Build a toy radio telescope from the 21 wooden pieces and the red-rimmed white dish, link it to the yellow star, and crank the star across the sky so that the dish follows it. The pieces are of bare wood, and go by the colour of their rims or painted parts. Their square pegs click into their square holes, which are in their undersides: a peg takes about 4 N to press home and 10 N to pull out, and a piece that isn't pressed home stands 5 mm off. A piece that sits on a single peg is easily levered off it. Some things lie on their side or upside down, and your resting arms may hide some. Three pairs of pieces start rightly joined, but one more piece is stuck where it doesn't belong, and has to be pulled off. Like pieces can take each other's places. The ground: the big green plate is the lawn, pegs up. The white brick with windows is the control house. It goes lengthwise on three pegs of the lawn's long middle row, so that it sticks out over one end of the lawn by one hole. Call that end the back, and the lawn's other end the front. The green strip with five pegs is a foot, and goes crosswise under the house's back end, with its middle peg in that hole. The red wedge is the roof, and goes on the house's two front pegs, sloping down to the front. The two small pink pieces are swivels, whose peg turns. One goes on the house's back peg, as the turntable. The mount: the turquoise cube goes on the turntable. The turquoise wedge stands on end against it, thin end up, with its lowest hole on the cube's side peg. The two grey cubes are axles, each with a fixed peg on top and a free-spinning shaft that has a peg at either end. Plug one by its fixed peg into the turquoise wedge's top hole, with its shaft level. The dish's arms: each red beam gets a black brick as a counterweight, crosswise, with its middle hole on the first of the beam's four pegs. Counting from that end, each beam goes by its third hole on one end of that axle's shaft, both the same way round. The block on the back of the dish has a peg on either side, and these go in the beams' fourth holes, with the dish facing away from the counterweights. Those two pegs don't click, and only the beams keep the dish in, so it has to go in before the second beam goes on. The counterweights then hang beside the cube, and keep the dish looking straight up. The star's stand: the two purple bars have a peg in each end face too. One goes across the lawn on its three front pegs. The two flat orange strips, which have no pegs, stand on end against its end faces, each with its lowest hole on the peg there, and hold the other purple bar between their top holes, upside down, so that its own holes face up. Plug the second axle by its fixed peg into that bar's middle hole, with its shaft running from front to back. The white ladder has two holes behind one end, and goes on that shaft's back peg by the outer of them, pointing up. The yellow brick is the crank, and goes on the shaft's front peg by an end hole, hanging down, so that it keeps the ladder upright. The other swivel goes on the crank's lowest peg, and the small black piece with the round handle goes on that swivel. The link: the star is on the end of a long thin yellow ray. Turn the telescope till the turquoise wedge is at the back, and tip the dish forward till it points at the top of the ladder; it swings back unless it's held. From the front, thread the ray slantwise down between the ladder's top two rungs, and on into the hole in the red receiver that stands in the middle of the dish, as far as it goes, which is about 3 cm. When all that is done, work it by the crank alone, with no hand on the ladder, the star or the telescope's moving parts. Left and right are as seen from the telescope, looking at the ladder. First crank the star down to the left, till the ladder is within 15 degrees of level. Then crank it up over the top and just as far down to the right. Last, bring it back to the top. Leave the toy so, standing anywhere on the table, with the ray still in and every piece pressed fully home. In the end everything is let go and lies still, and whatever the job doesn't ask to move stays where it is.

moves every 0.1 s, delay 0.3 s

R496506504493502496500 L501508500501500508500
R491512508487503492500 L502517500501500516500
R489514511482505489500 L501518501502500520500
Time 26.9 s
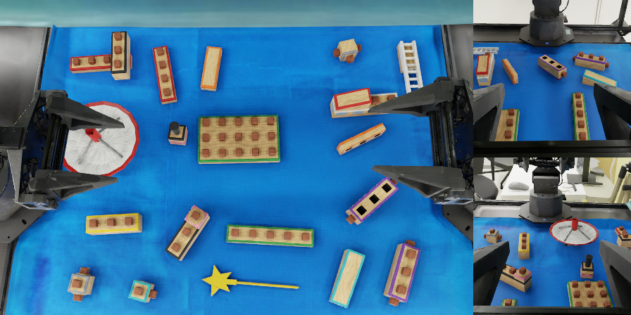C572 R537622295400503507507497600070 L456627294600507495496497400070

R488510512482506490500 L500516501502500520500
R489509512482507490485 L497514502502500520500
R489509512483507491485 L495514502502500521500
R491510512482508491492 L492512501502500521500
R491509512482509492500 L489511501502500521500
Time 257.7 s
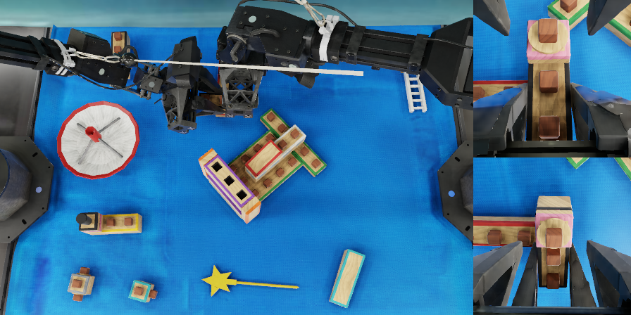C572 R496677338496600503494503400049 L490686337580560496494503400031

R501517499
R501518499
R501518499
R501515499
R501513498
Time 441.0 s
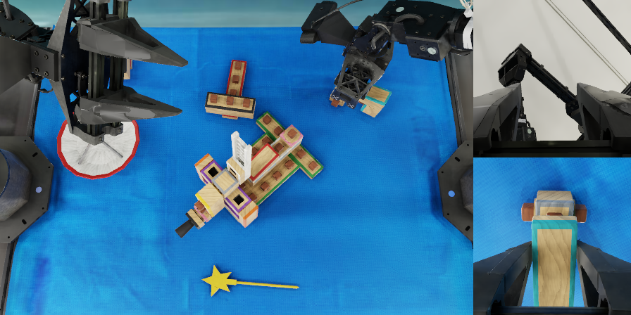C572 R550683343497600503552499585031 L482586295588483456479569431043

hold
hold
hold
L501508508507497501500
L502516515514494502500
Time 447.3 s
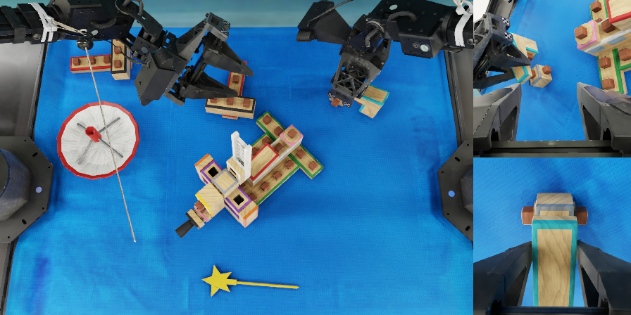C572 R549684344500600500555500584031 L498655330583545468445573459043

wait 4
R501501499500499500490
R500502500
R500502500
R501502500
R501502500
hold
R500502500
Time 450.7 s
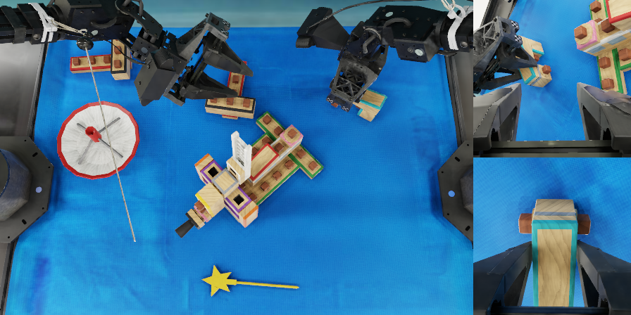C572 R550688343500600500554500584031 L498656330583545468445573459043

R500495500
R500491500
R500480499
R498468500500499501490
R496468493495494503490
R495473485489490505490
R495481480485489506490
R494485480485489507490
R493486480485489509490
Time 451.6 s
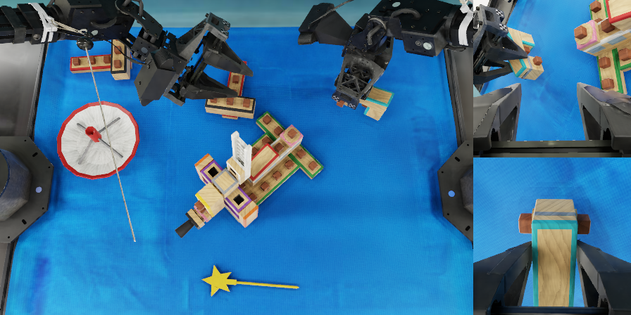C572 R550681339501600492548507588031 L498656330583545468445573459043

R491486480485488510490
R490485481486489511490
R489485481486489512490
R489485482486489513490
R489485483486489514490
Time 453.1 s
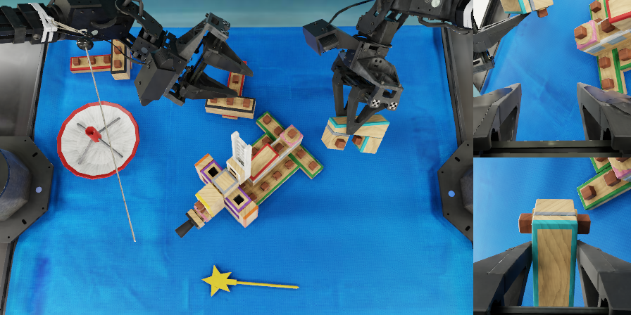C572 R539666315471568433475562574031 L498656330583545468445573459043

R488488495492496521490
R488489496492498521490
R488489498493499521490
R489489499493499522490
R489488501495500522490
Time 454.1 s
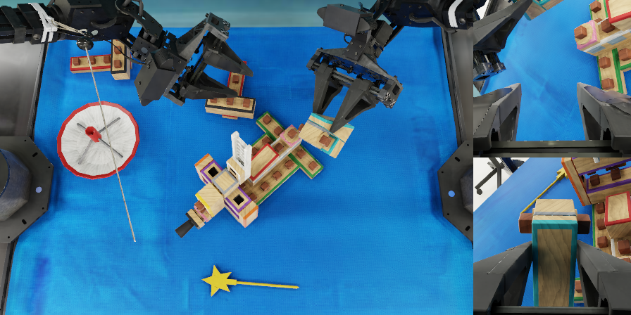C572 R528658315444529423432536564031 L498656330583545468445573459043

R491489511499507522490
R492489512500507521490
R493493513500508520490
R494496513501508519490
R496497509499506513490
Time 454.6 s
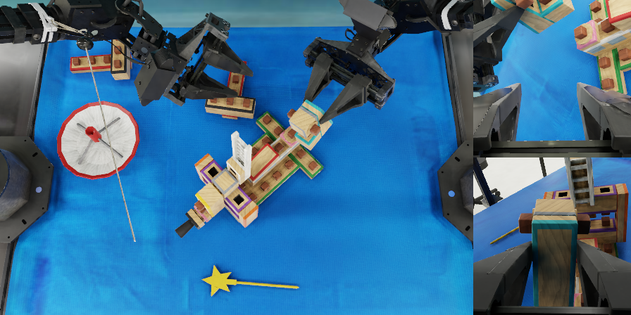C572 R524655319432512427429514569031 L498656330583545468445573459043

R499500505498504506490
R500502502498502503490
R501504501
R501505501
R501505500
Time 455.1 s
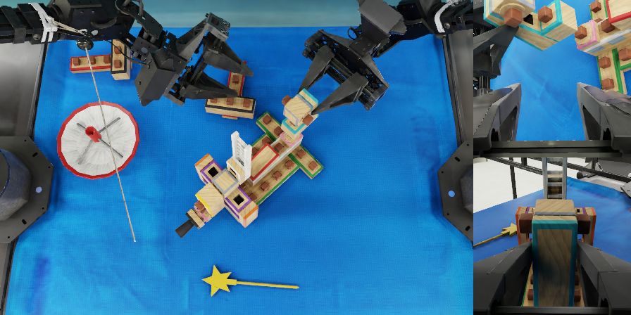C572 R522655322426502433433500574031 L498656330583545468445573459043

R501504501
hold
hold
R501497501
R501497501
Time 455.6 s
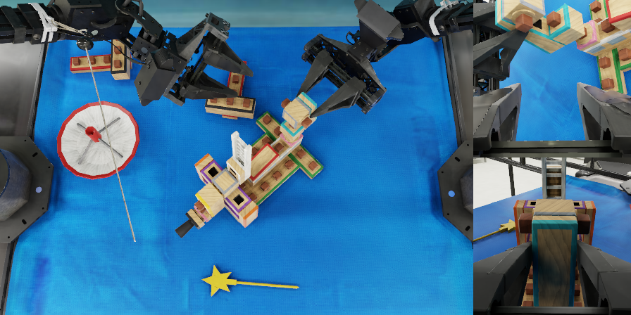C572 R522658322426501433433500574031 L498656330583545468445573459043

R501497500
R501498499
hold
hold
hold
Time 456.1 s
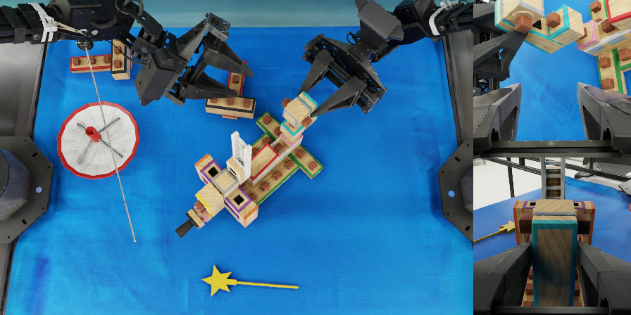C572 R523658322425500433433501575031 L498656330583545468445573459043

hold
R500501499501499500490
R501502499502499501490
R501503498
R501503498
R500504499
R500505499
R500505499
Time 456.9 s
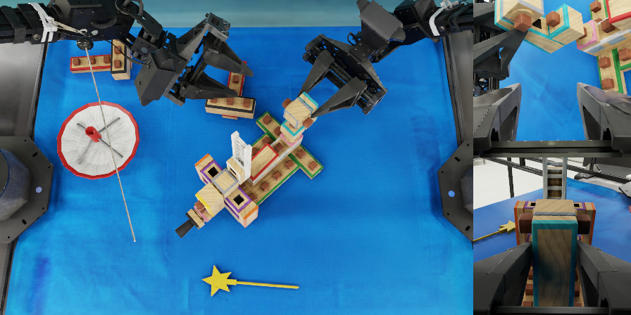C572 R523658322426500433433499574031 L498656330583545468445573459043

R500504499
R500504499
R500504499
R500504499
R500503500
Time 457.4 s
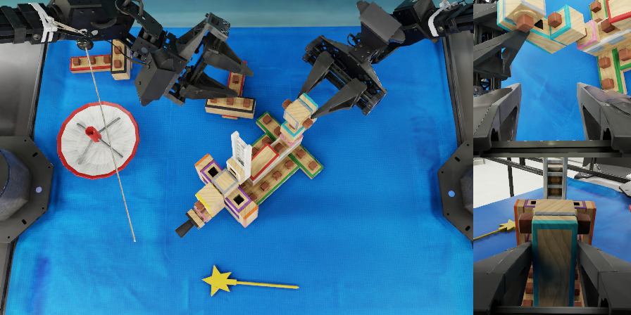C572 R523659322426500433433499574031 L498656330583545468445573459043

R500504500
R499504500
R500502500
hold
hold
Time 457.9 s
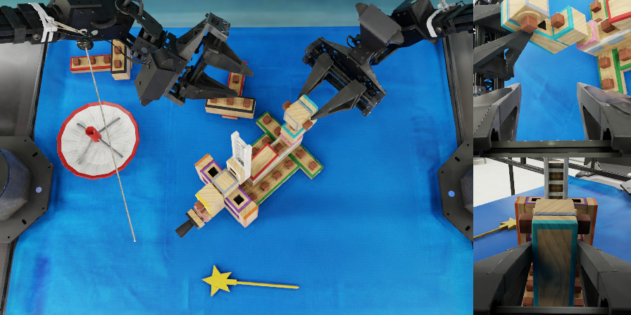C572 R523660322426500433433499574031 L498656330583545468445573459043

hold
R499503499
R499505500
R500506498501499499490
R501507497501498498490
R501506497
R501508496501497498490
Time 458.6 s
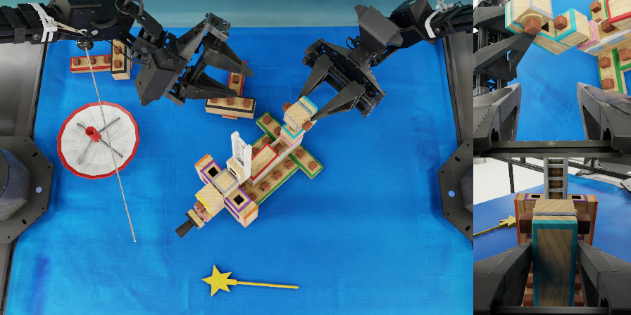C572 R523662322426501433433499574031 L498656330583545468445573459043

R502510494502497497490
R502510494501497497490
R502510493501496496490
R503512492502496496490
R500500500500500500490
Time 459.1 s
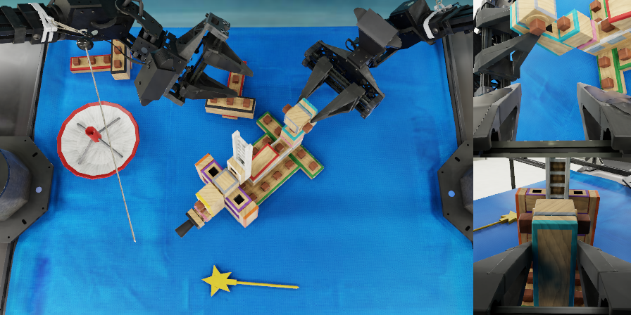C572 R523663322426502432432499574031 L498656330583545468445573459043

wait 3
R499500500500494500490
R498499502500490500490
R497498503500486501490
R496497503500485501490
R497497503501490501490
R497498502501495501490
R498498501
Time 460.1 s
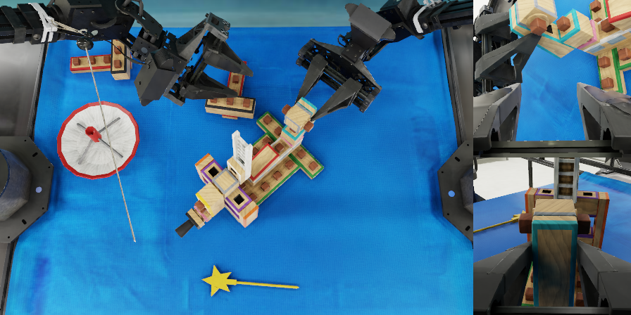C572 R523663322436501423423499564031 L498656330583545468445573459043

R498497501
R498497501
R498497501
R498498501
R498498501
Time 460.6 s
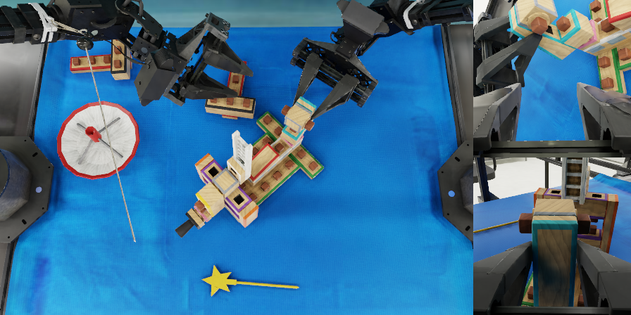C572 R523663322440501420420499560031 L498656330583545468445573459043

R499497500
R499498500
R499498500
hold
hold
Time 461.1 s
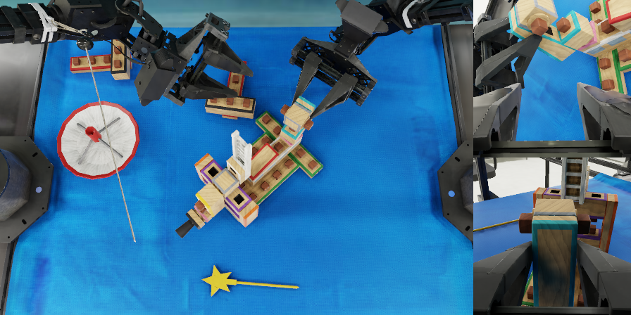C572 R522663323440501420420498560031 L498656330583545468445573459043

hold
R500499500500500500514
R500499500500500500514
R500499499500500500512
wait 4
R503501501 L502490507500493498500
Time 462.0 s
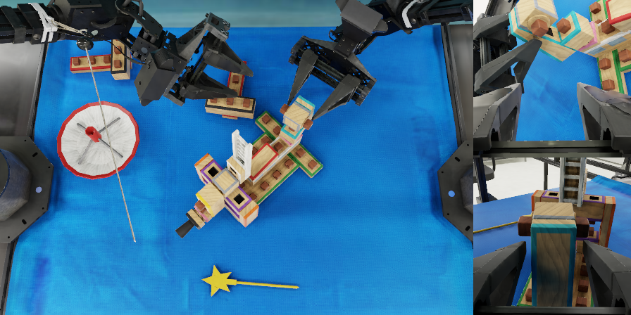C572 R522662323439500420420498560044 L498656330583545468445573459043

R504501503 L505479516501485496500
R506500508 L504471521501481494500
R508500511 L502466522501479493500
R511499517 L497467523500478494500
R512500520 L494468522499479494500
R514501523 L491470522498479494500
R516502525 L488472522497478495500
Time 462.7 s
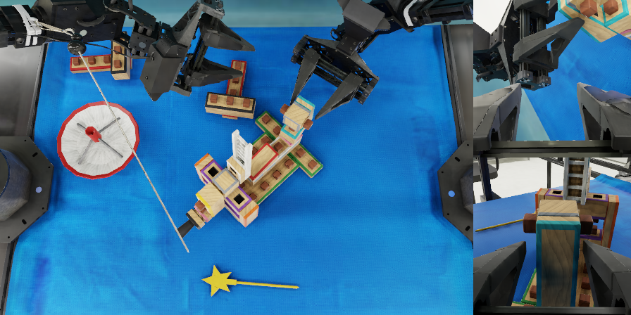C572 R524662325441501420420498559044 L500646339592539492463577448043

R512501517499500497500 L484473520497479496500
R507500507499499495500 L481475519496479496500
R503499500499497493500 L478479518494479496500
R501496497500497493500 L476481516493479496500
R501492494501496491512 L473484514492480497500
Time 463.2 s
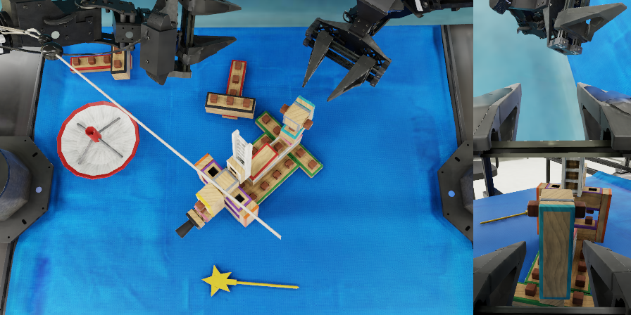C572 R529662331441502420420501560044 L495634348592533521487576437043

R501491492501496490512 L471486512491480498500
R502489490502496486507 L469490510490481499500
R502487489502496483500 L468494507489481499500
R503486488503496481500 L466498504488482500500
R504487488503496480500 L465501502488482500500
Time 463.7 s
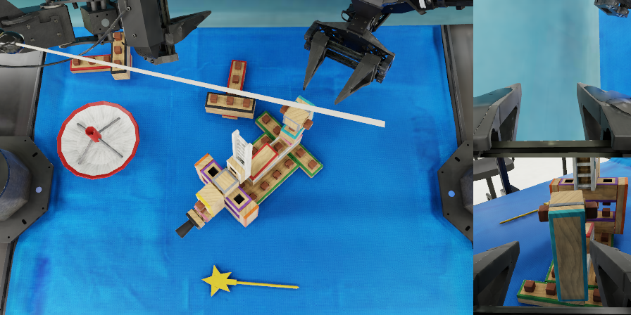C572 R530659328446510416418516555055 L483628355583534545511568428043

R505487489504498480500 L465505497486483501500
R505487489505499480500 L465508495485484501500
R505486489506500480500 L465511490484486502500
R505487490506501481500 L465513488484487503500
R505487491506503481500 L466515484484488503500
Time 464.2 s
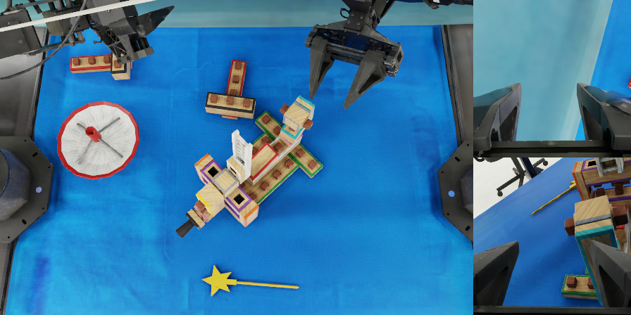C572 R532653322456529415426542552055 L468628355568544558533552421043

R505488492507504481500 L468516481484490504500
R506487493508505482500 L475515483486492503500
R506487493508506483500 L480513486489494503500
R506487494508507483500 L489509493494497503500
R506487495508508484500 L496505498498499502500
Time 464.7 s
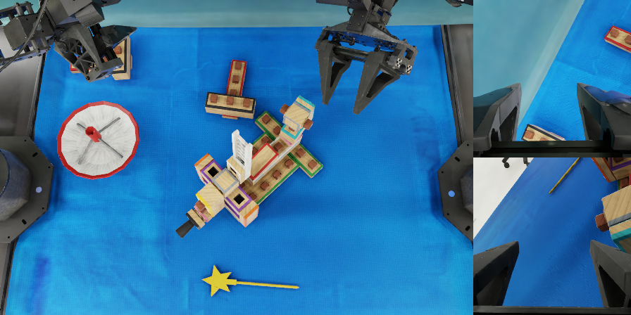C572 R536648317465548419446560559055 L454633348557561556546533418043

R506487496509510484500 L500503501
R506487497509511485500 L500502501
R505488498509512486500 L500503501
R503490500509512487500 L500503502
R501492503508513487500 L500502501
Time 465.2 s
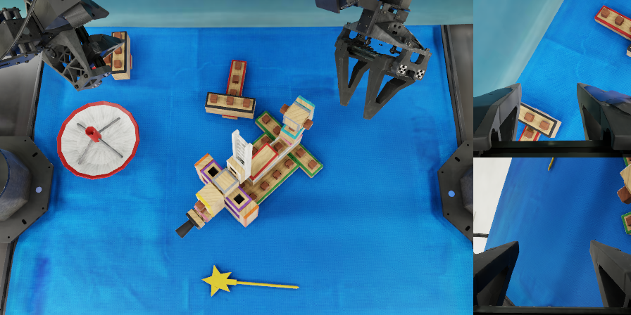C572 R540641313471567432477565573055 L451634346554564554548529417043

R499493506507514487500 L501502501
R495495510507515488500 L501502501
R491497513506515488500
R487501517505515487500
R483505520505515487500
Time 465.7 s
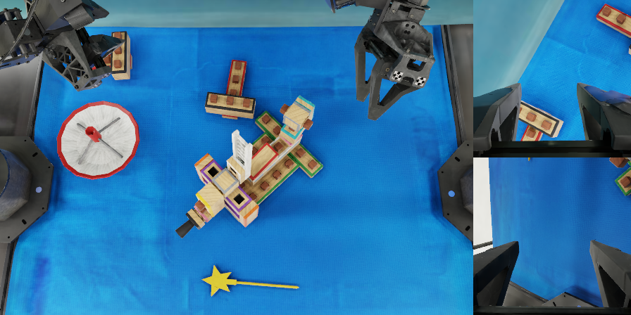C572 R541638314474579445509559580055 L451635346554565554547530417043

R479510523504515487500
R477512524504515487500
R476514526504516487500
R475516526504516487500
R474517526504516488500
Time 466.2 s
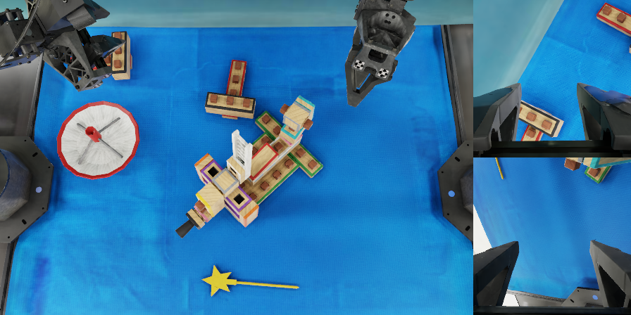C572 R535640322480587455541549577055 L451635346554565554547530417043

R474518525504517489500
R473519525505517489500
R473519525505517490500
R473519524506517490500
R473520523506517491500
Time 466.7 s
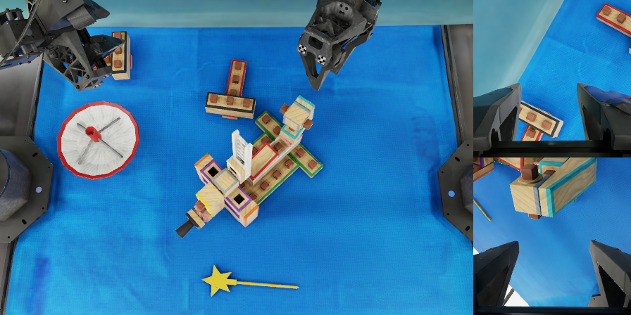C572 R526647331487592464570534563055 L451635346554565554547530417043

R473521523507518491500
R473522523507518491500
R473522522508518492500
R473523522508518493500
R473522522508518494500
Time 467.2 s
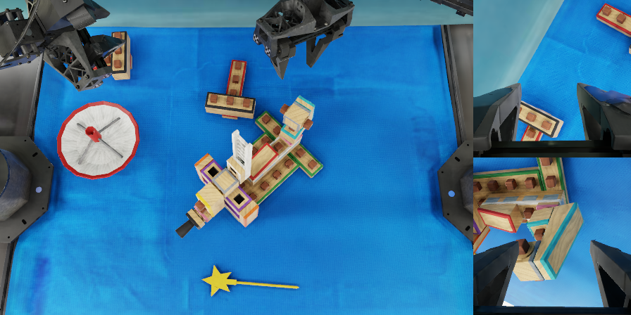C572 R516655340493596474590517541055 L451635346554565554547530417043

R473524521508518494500
R473524520509519495500
R474524520510519496500
R474524519510518497500
R475524518509517497500
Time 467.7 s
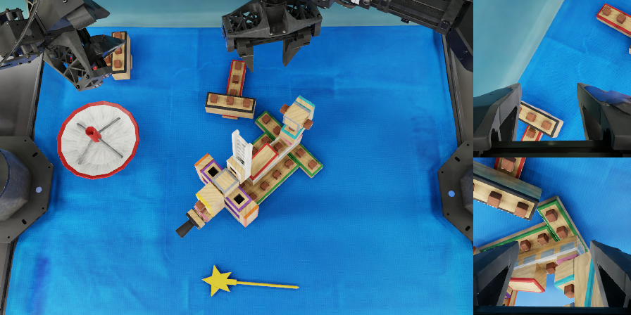C572 R507665346498599484599504516055 L451635346554565554547530417043

R482516514507512499500
R486514511506509500500
R487513511506508500500
R488515511506508500500
R489513509505506500500
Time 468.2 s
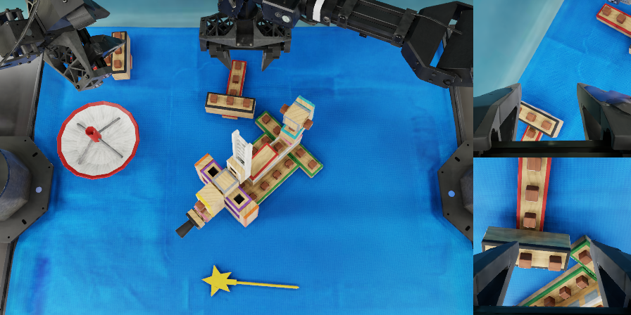C572 R499674351501600494600499492055 L451635346554565554547530417043

R492507507504503500500
R495506506503501501500
R496506506
R497508505
R499511504
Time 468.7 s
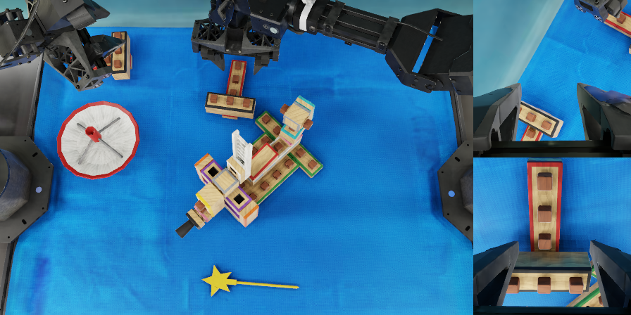C572 R496679353502600498599498484055 L451635346554565554547530417043

R500512503
R500511503
R500508503
R501506503
R500504503
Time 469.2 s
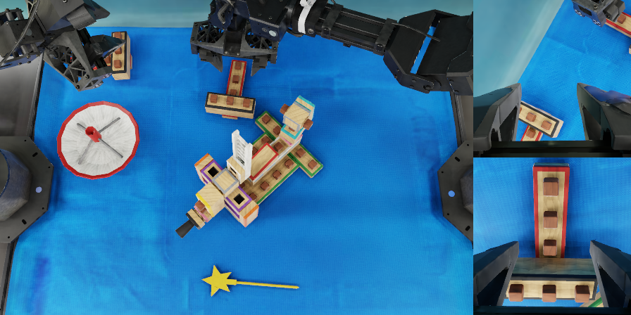C572 R495682353500600499599499484055 L451635346554565554547530417043

R500504503
R500504503
R500504503
R500502502
hold
hold
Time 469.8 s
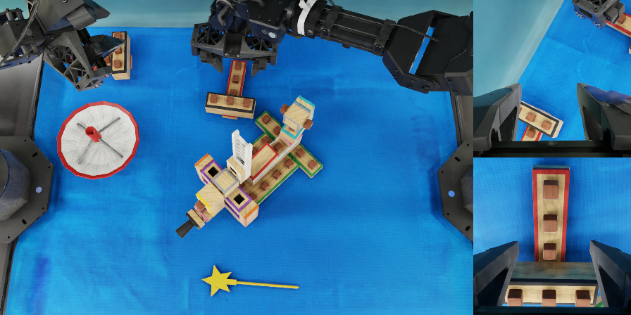C572 R495683354501600499599499484055 L451635346554565554547530417043

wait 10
R499505500
R499510500
R499515499
R499518499
R499518499
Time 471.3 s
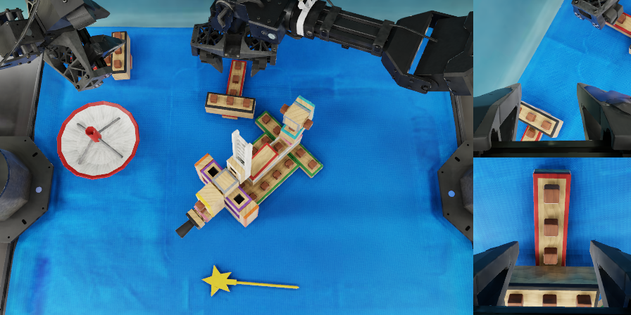C572 R495685354500600500599500484055 L451635346554565554547530417043

R500517499500501499500
R500511500
R500509499
R501510500
R501509500
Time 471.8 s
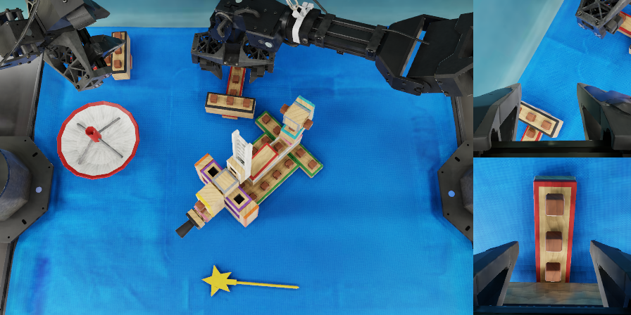C572 R494690354501600500599499483055 L451635346554565554547530417043

R501509500
R501508500
R501509499
R501509499
R501506500
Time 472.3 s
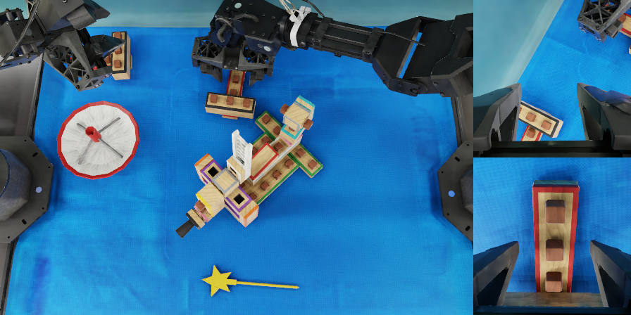C572 R494693354501600500599499483055 L451635346554565554547530417043

R501504500
R501502500
R501502500
R501502500
R501502500
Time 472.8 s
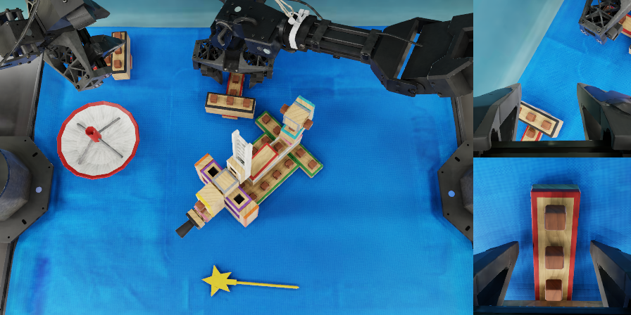C572 R494695354501600500599499483055 L451635346554565554547530417043

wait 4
R500500500500500500460
R500500501500500500460
R500500501500500500460
R500500501500500500470
R500500500500500500470
R500500500500500500470
hold
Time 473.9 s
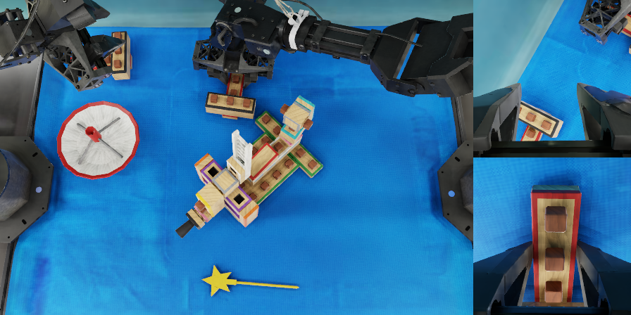C572 R494695354501600500599499483031 L451635346554565554547530417043

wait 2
R500497500 L501484500502500496500
R500494500 L501469501504500492500
R499493500 L502464501504500491500
R499489500 L502460500501498488500
R498486501 L502458498499497486500
R497483502 L502473497492494487505
R496480502 L502489496486492489505
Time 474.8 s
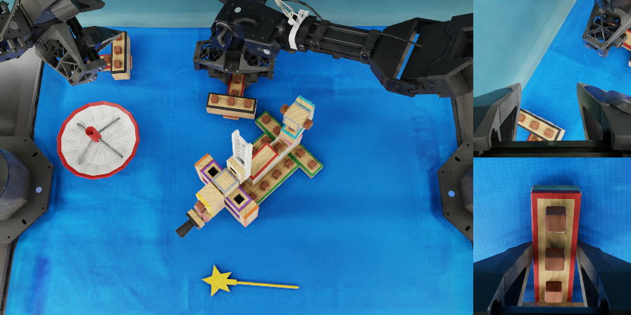C572 R495695353503600499598497483031 L451624346560557556551526418043

R495477502501500503490 L503502495482491491500
R496475504502500504490 L504506495481491492500
R496474503502500504490 L504507494480491493500
R497472504502500504490 L504507494480491494500
R499473504501500503490 L505507493481491494500
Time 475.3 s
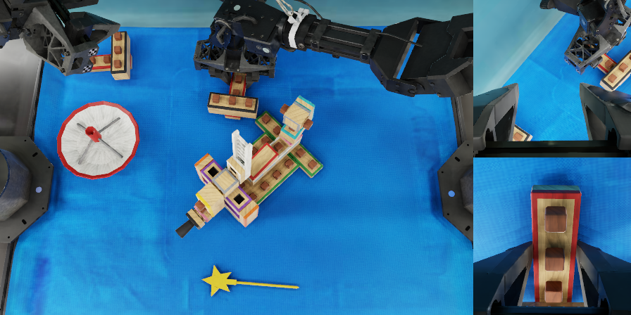C572 R496694353504600498598495483031 L452622343563559551562502421047

R500473505501500504490 L505507493481491494500
R500473507502501504490 L506506492481491494500
R502473507502501504490 L506505492480491494500
R504476507501501503490 L506505492480491495500
R506477508501501503490 L506504492480490495500
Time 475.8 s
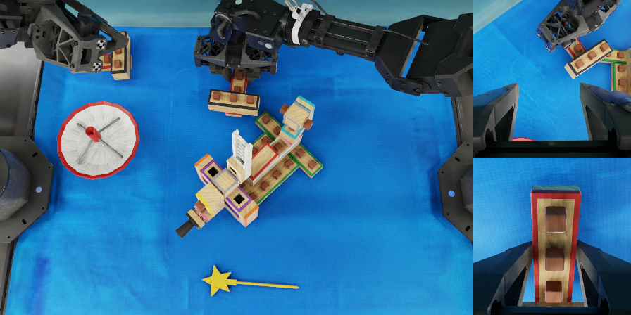C572 R496688353504600499599496483031 L454627339562569538572471437047

R507479507 L506504491480490495500
R508479506 L507503490481491495500
R508479506 L507502490481491496500
R507479506 L507502489481491496500
R508479506 L507501489480491496500
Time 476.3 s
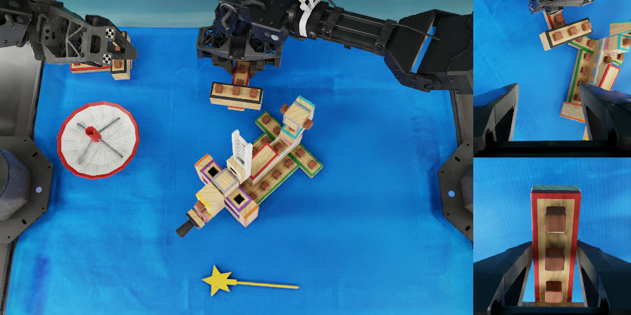C572 R498684354503600499598497483031 L456631334562574526576451458047

R508480505 L507500489480491496500
R508480505 L507500490480491497500
R508481505501500502490 L508499489480491497500
R508480505 L508498488480491497500
R509481505502500501490 L508497488480491497500
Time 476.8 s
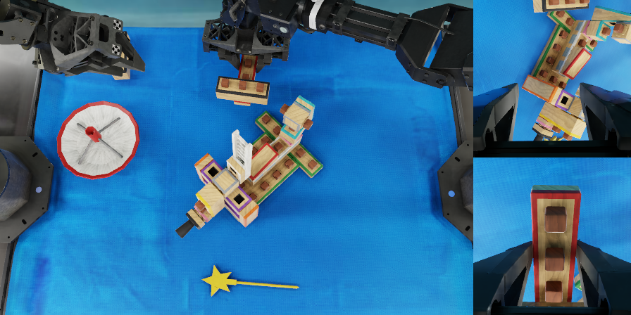C572 R502680355503600499598497483031 L459633328563577510578438491047

R509481505 L508496488480492498500
R509482505 L508495488480492498500
R510483505502501501490 L509494488480492498500
R510483505 L509493488480492498500
R510483505503501501490 L509493488479492498500
